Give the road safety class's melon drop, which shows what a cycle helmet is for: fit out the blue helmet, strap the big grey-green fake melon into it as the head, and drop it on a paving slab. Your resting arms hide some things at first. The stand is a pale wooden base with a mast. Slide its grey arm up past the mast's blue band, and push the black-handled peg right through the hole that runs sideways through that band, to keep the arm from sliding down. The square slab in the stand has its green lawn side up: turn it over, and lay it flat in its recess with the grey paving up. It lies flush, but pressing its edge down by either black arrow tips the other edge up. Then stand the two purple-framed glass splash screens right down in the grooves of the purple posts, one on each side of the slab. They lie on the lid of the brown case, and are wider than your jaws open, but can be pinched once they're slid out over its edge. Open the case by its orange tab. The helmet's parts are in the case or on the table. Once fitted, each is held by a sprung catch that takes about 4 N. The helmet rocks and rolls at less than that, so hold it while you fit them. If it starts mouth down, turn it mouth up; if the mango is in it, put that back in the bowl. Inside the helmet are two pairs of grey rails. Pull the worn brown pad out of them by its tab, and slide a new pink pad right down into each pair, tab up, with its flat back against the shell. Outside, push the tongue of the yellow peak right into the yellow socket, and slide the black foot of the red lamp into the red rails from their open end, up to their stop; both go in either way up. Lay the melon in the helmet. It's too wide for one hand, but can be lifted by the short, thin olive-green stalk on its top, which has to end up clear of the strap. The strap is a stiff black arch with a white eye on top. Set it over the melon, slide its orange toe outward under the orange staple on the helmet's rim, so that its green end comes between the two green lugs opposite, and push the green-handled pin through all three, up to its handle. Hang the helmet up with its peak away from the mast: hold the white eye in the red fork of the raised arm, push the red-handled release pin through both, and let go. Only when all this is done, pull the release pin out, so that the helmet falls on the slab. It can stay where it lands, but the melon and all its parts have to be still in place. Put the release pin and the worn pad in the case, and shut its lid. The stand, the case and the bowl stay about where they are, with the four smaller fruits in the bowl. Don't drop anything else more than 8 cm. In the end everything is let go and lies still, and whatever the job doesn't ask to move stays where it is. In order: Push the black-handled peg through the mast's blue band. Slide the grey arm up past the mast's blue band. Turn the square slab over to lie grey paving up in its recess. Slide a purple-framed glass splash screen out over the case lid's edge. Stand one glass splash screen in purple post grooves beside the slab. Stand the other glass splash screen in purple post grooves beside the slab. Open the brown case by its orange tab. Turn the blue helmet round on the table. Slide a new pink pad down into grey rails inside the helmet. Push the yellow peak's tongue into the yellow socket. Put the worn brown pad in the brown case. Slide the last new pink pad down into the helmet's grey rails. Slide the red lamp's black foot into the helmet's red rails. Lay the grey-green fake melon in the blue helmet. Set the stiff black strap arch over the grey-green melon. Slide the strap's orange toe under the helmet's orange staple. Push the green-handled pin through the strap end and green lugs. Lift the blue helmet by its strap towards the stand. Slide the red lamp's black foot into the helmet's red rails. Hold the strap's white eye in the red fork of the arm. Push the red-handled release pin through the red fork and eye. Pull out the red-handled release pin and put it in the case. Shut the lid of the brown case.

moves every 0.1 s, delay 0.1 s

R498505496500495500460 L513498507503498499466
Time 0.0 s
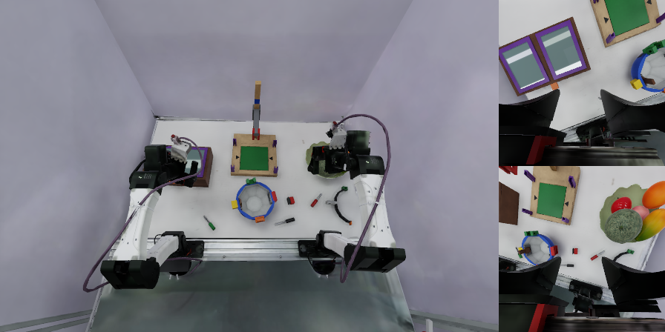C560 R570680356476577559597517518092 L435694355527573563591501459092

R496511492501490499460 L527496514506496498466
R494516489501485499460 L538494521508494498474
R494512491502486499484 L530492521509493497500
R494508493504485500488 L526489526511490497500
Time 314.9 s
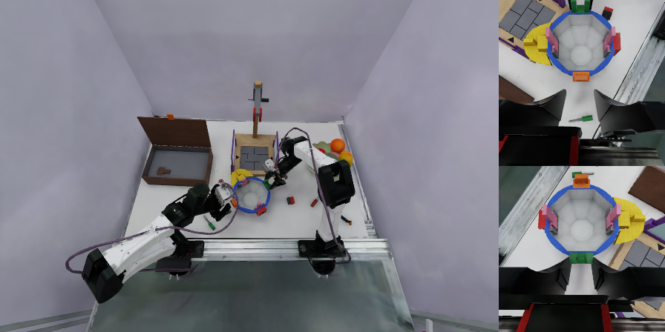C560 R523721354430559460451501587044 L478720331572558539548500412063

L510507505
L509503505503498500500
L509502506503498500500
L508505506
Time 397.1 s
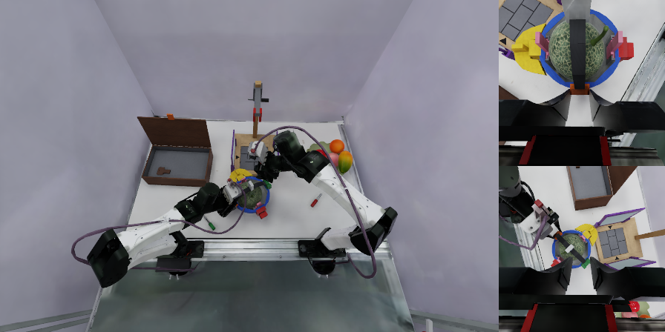C560 R508679349429567524524491597041 L483725333570559540549501413040

R502497494500468494500
R503500495500469494500
R503508494499469495500
R504513494499469495500
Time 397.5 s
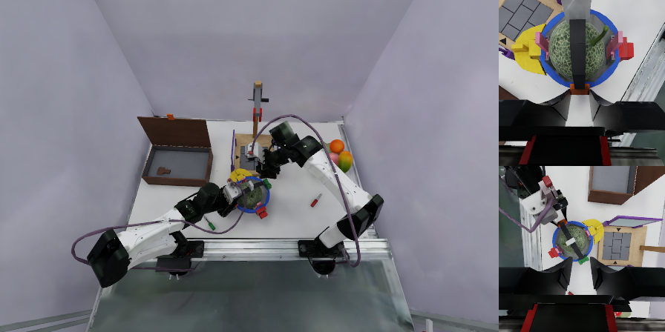C560 R510684350435576501494494600041 L483725333570559540549501413040

R503520495499471496500
R502522497500473497500
R500519497500477499500
R499514499501481501500
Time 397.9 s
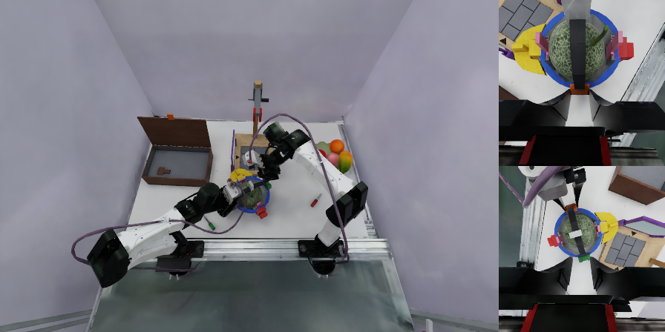C560 R513693349445582484472500596041 L483725333570559540549501413040

R497509500501485503500
R497506501501488504500
R497505501500490503500
R497505500499492503500
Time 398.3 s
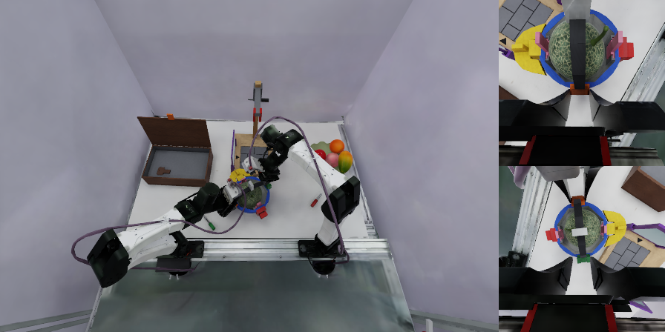C560 R514699349450583477459500591041 L483725333570559540549501413040

R497506500499493502500
R497504500499494503500
R498504500499494502500
R498505500499495502500
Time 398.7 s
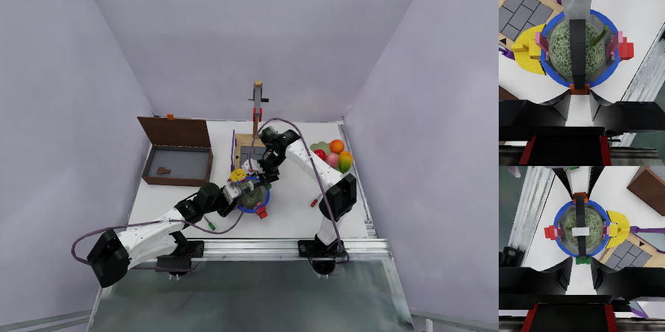C560 R514702349452584474454501589041 L483725333570559540549501413040

R498503500499496502500
R498500500499497502500
R497497501499498503500
R497496501499499503500
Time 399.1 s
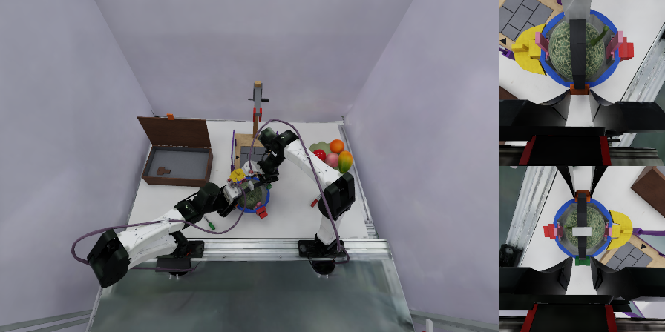C560 R514704349453584472451502587041 L483725333570559540549501413040

R497495501499499503500
R497494501500499503500
R497494501500500503500
R496494501500500503500
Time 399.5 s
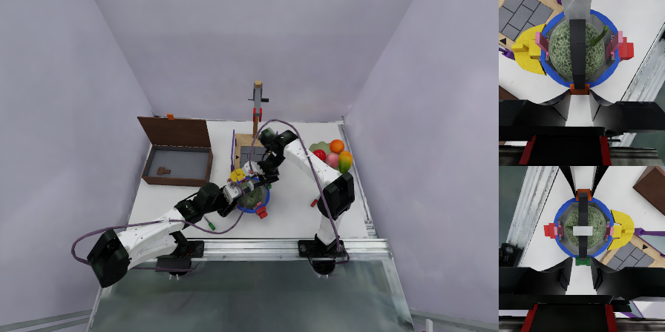C560 R515704349454584471450502587041 L483725333570559540549501413040

R495494501500500503500
R496494501
R497496500
hold
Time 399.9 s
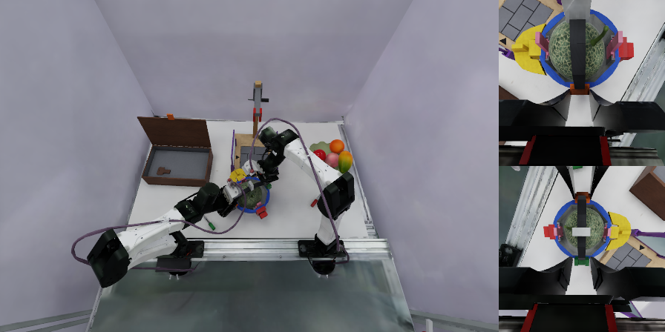C560 R514702350452583471450501587041 L483725333570559540549501413040

hold
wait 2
R497506498
R495510497501500499500
R493513496
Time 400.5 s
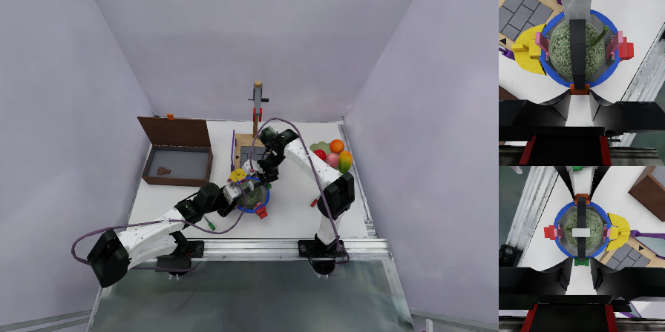C560 R513703349451582471450501587041 L483725333570559540549501413040

R495513496
R494511495501501498500
R494510495501501498500
R494511495502502497500
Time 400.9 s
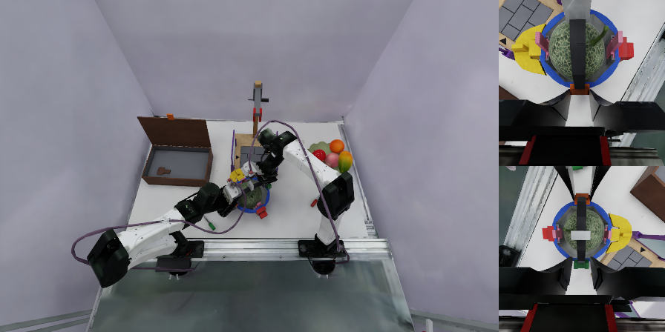C560 R512705349452582471450501586041 L483725333570559540549501413040

R494512495502502497500
R495512496502502497500
R497508498503502497500
R499505499503502497500
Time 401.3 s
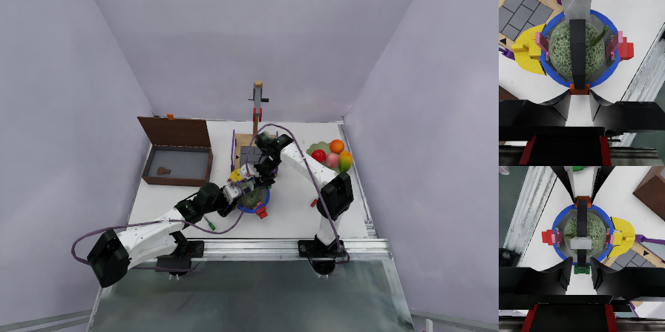C560 R510708347452582470450502587041 L483725333570559540549501413040

R500504499503502497500
R501504499503501497500
R501504498502501497500
R501503498502501498500
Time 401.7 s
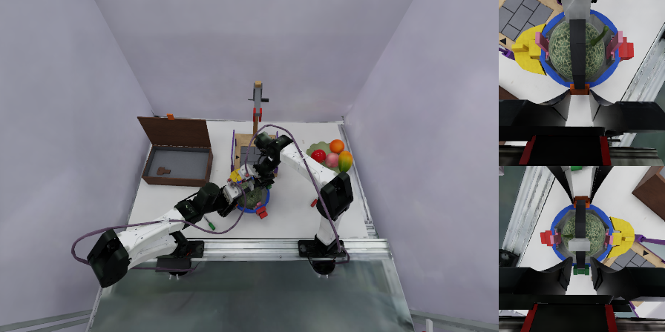C560 R510708348452583471451502587041 L483725333570559540549501413040

R501502498502501498500
hold
R501497501
R500495501
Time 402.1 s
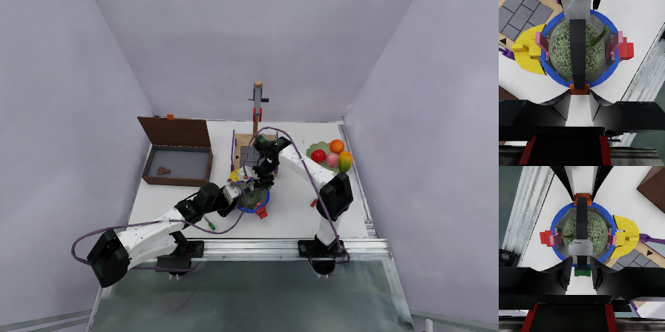C560 R510710347454584472451503587041 L483725333570559540549501413040

R500497500
hold
hold
hold
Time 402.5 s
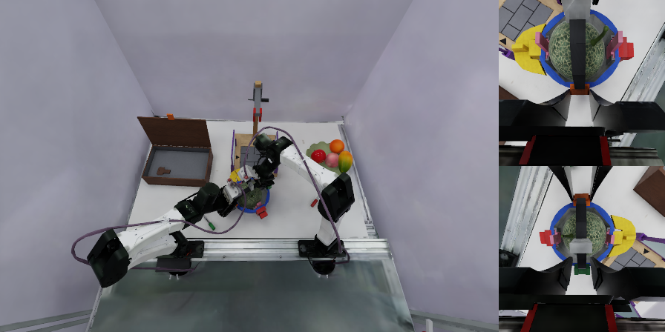C560 R510709347454584473452501587041 L483725333570559540549501413040

R500501500500500500460
R500501500500500500460
R500501500500500500471
R500501499499500500483
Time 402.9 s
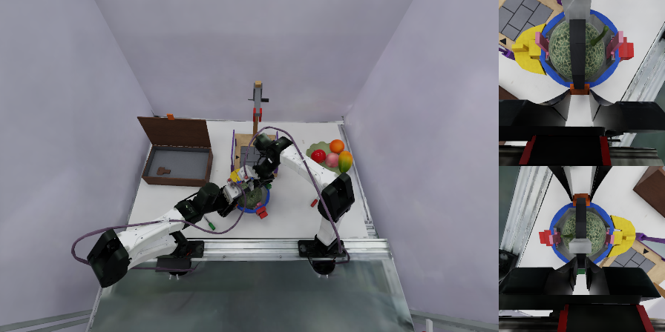C560 R510709347453584474452501587018 L483725333570559540549501413040

R500501499499500500483
R500501499499500500483
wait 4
L500500501500500500522
L500500501500500499522
L500500500500500499521
L497505497
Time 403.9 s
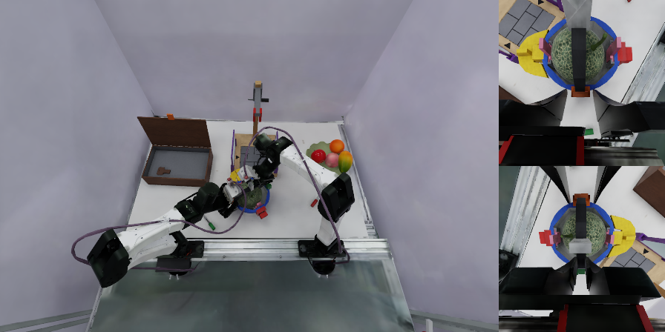C560 R510709347453584474452501587018 L484723334571557541549502413059

L497506495498501502500
L497506496498500502500
L497506496498500502500
L497506496
L496506497
L497505497
L497504498
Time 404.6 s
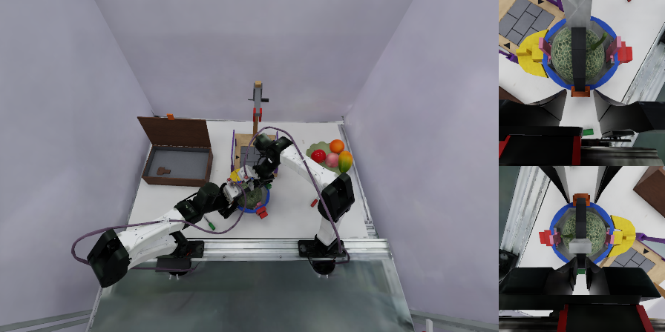C560 R510709347453584474452501587018 L484724334571557541549502413061

L490498493
L482491489
L476486485
L473485483498501502500
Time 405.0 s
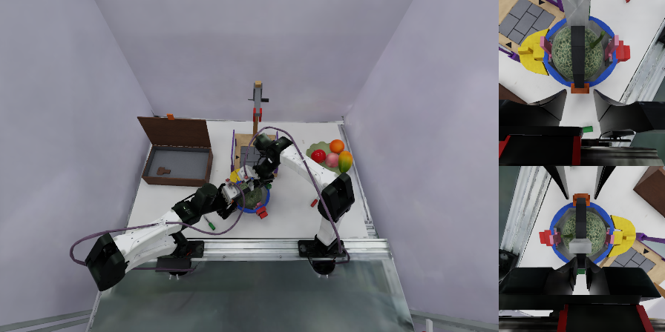C560 R510709347453584474452501587018 L482721332572556542549502413061

R501500498500508500490 L477495484493494504477
R501500496500516500490 L482501485489487505477
R502500494500523500490 L487502487487481505483
R501500495500527500490 L488498491487475504500
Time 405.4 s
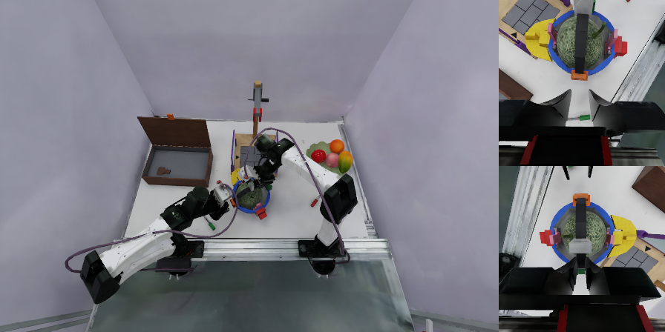C560 R511709346451584477460501592018 L476720327568560543555498417038

R498500498501529500490 L487495495488471503500
R498500497500530499490 L486493498489468502500
R497500498500530499490 L485494499490467502500
R497500498500531499490 L484496499490466503500
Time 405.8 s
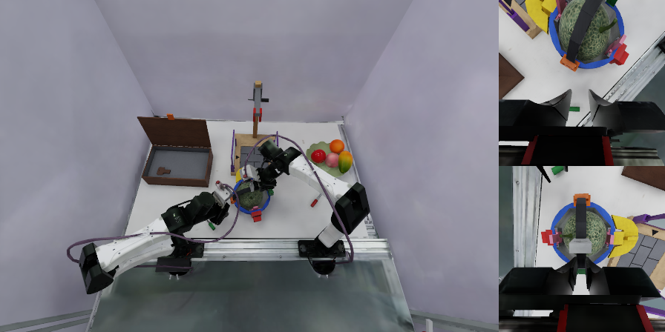C560 R512709344446584489481501598018 L474720323558566549570491429038

R497500498500532499490 L483496499490466503500
R497500497501532499490 L482498499490466504500
R497499498500533499490 L482499498490466503500
R497499498500533499490 L482499498491467503500
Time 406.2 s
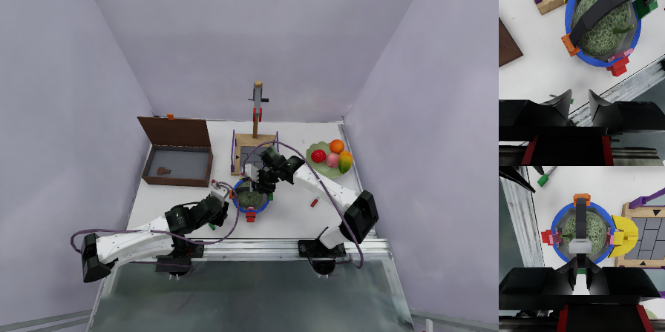C560 R511709341446584503508501600018 L472720321542573554586487451038

R497500498500533500490 L482500497491467503500
R497500498500534500490 L482501497491467504500
R497500498500534500490 L482501496492467504500
R497499499500534500490 L482502496492468504500
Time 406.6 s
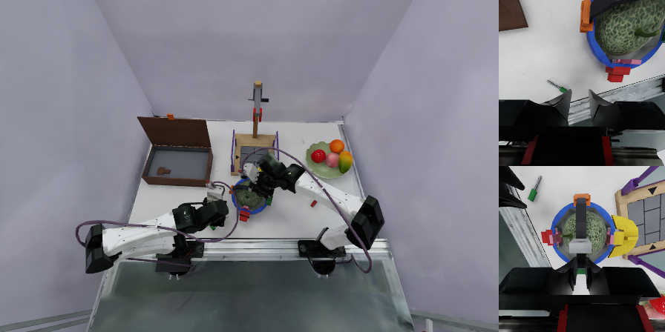C560 R510709339449584518534501594018 L469722318525581554596485478038

R497500499500534500490 L481503496493468504500
R498500498501534500490 L481504496493469505500
R498500498501534500490 L481505495493469505500
R498500498501535501490 L482506494493470505500
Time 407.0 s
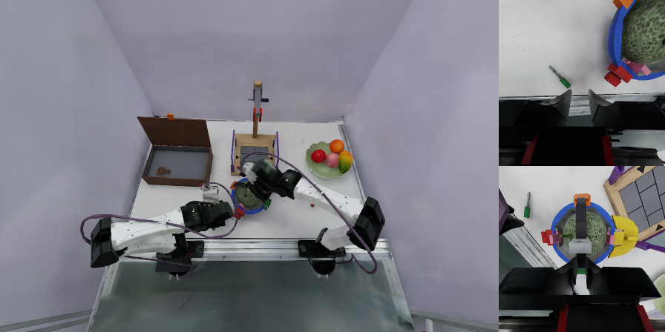C560 R507709337457585532561501579018 L466726315506587548599488510038

R500500500501527501490 L482506493493470505500
R501500502501519501490 L483506492492471505500
R502500504501511500490 L487502494494479504500
R502500504501507499490 L487502494493480504500
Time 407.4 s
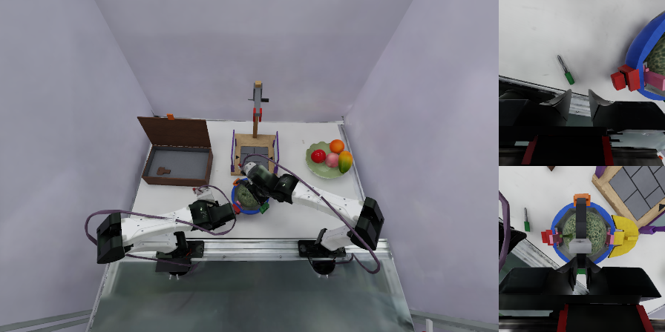C560 R507709336462584539574503567018 L464729313494590542594491533038

R501500504502505499490 L488502494494482504500
R502500504502504499490 L487503494493482505500
R501500504502503498490 L488501495495486505500
R501500503 L488500495495487505500
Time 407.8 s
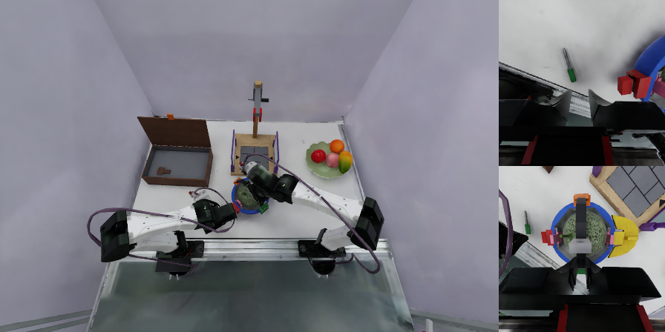C560 R507709337463584540577503564018 L463731312488593536588493547038

R501500503 L487500495495487505500
R501500503 L486502494494485506500
R501500504 L485502494493485507500
R501500503 L486500495495489507500
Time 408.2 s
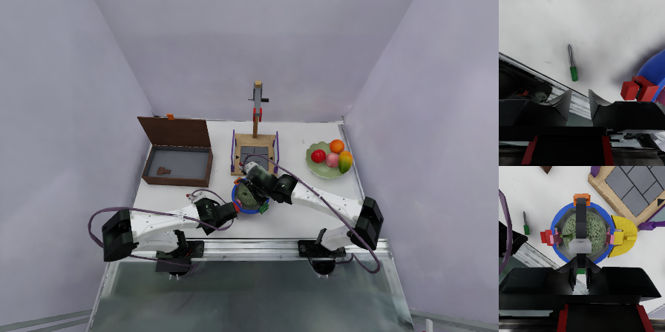C560 R507709337465584541578502563018 L463732311485594530582495557038

L487498496496493506500
L489496497498496506500
L489496498498497506500
L488495498498498506500
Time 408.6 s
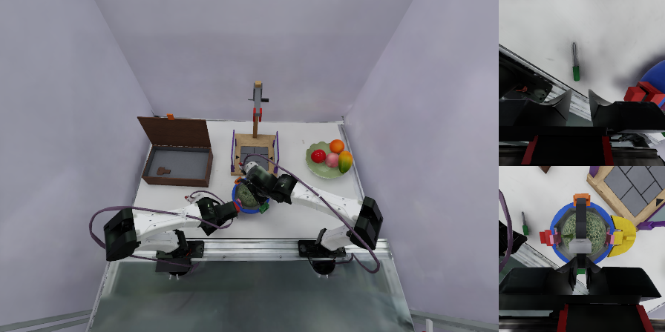C560 R507709337465584541578501563018 L463733310483595527578497562038

L488495498498498506500
L489496498499499506500
L492497499499499505500
L493498499499500504500
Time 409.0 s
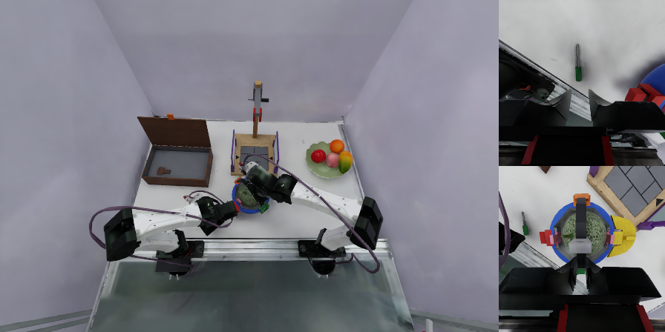C560 R507709337465584541578501563018 L461733310480595525577500564038

L496499500
L498499501
hold
hold
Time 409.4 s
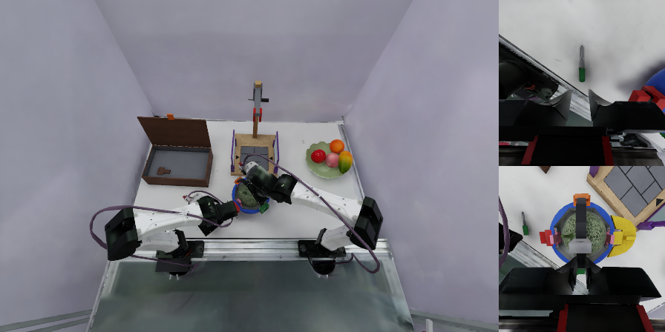C560 R507709337465584541578501563018 L460732309477594524577503564038

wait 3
L500510504
L499518506
L499524506
L497522503
L498520502501502500500
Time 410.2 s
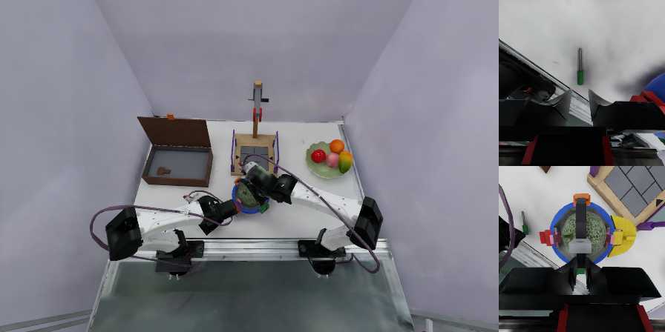C560 R507709337465584541577501563018 L459736311476594524576503565038

L499518503
L497519503
L495518502
L496517502
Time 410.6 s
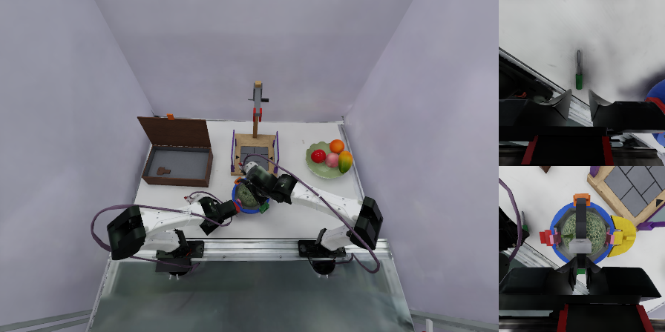C560 R507709337465584541577501563018 L460739311477594524576501565038

L496516501
L496516501
L495515501
L495512500
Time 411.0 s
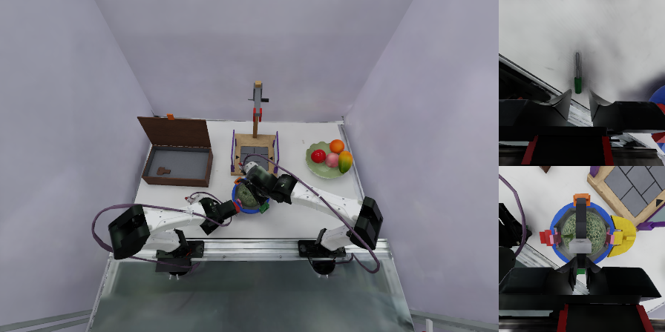C560 R507709337465584541577501563018 L460742312478594524576501565038

L495509499
L496508499
L495507498
L494507498
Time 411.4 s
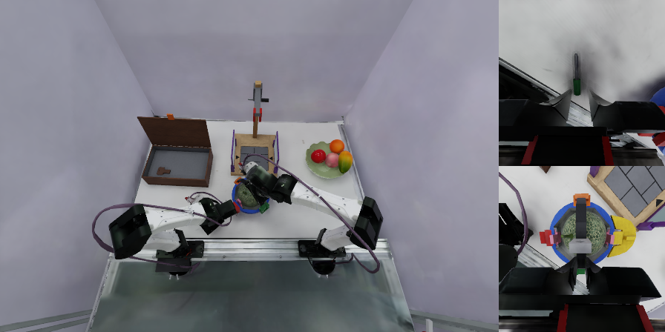C560 R507709337465584541577501563018 L460743313478594525576500565038

L494507498
L495506498
L498504499
hold
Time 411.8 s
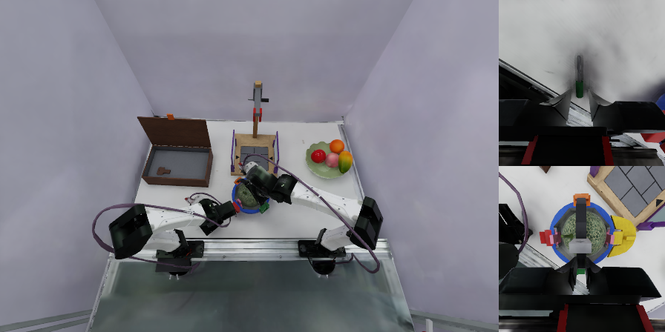C560 R507709337465584541577501563018 L458744312477594525577502564038

hold
hold
hold
hold
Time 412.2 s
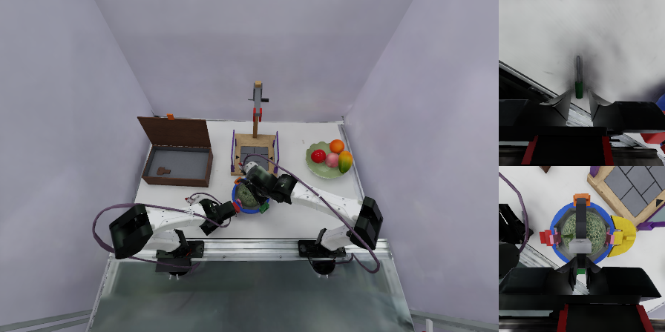C560 R507709337465584541577501563018 L459744312478594525577501564038

L499500499500500500462
L499500499500499500462
L499500500500499500474
L500499500500499500486
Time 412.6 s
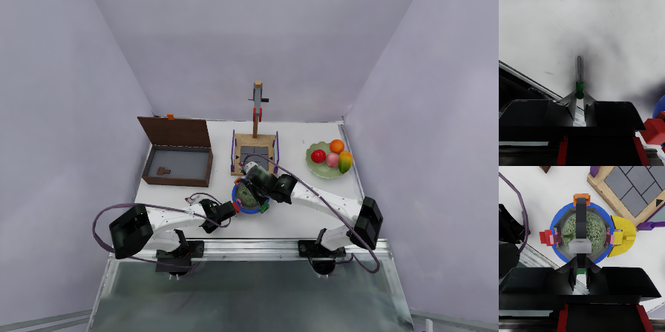C560 R507709337465584541577501563018 L458745312477594525577501564014

L500499500500499500486
L500499500500500500486
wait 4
L500475499
L500451499
L505442498501504502490
L508445497501509504490
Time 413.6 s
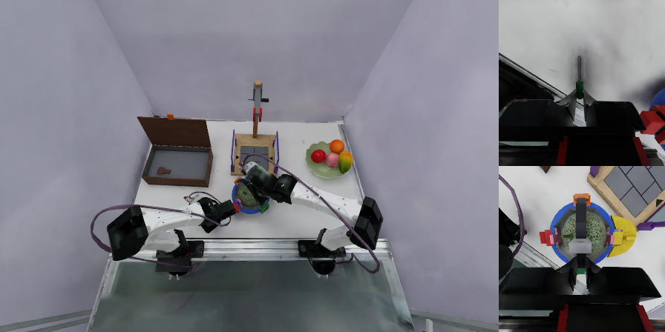C560 R507709337465584541577501563018 L459738313478594526577501564014

L506465490500515511490
L504478487500519515490
L508484489501521515490
L512484491503523514490
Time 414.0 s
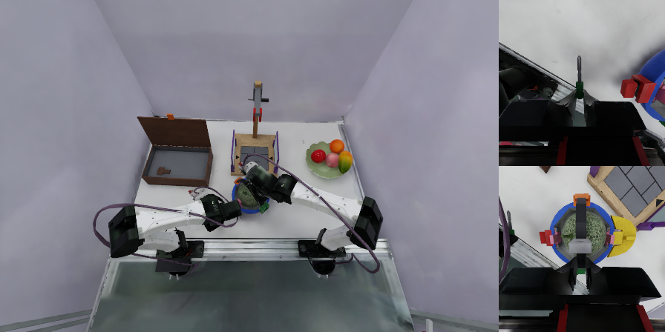C560 R507709337465584541577501563018 L463727310476592530585505552015

L514484493503524513490
L516484494504525513490
L516485494503525513490
L516485494503526513490
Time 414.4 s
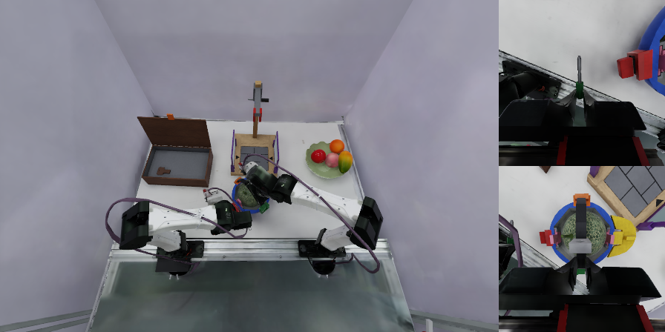C560 R507709337465584541577501563018 L467724307473588538594515531015

L516485494503526513490
L516484494504527513490
L516484494504527514490
L517485495504527514490
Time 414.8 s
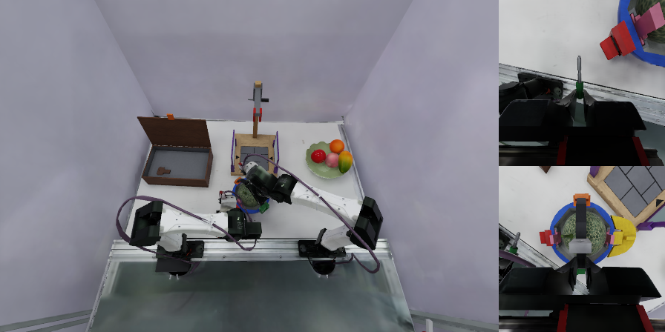C560 R507709337465584541577501563018 L473721304474584548596527505015

L517485495504527514490
L517485495504527514490
L517484495504527514490
L518484495504527514490
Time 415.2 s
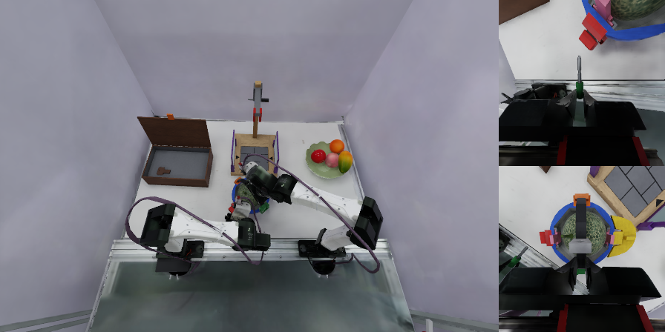C560 R507709337465584541577501563018 L477719301477580555592537485015

L518485495504527514490
L517485495504527514490
L517486496504527514490
L518487497504527514490
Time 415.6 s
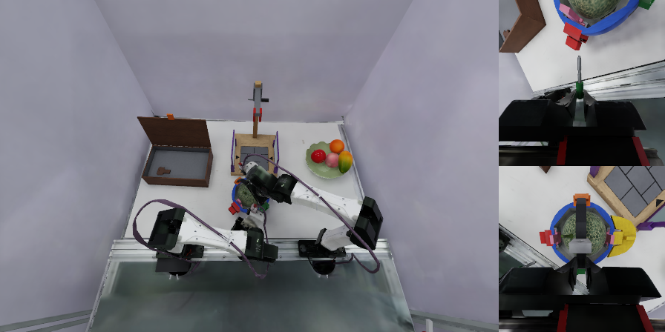C560 R507709337465584541577501563018 L483716299482576562580548464015

L518489499504527514490
L518491500504526513490
L518495505504524512490
L519500508504523510490
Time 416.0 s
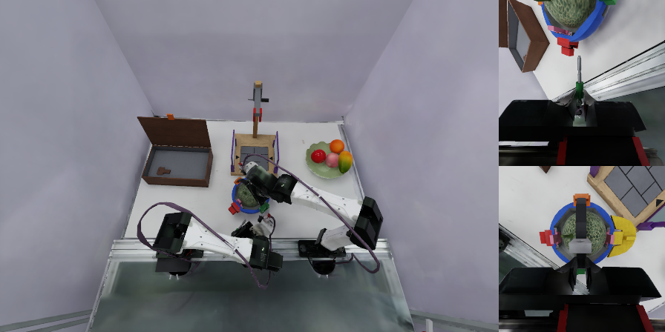C560 R507709337465584541577501563018 L486714299488572568560560447015

L518508515503517506490
L515513519502512502490
L510517521502507501490
L508516520502504500490
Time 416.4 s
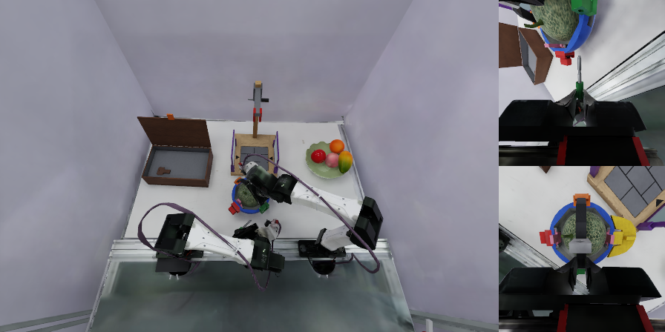C560 R507709337465584541577501563018 L488718302493571570548564440015

L509510516502503498490
L512506513501502497490
L512503512501502497490
L512502512501501497490
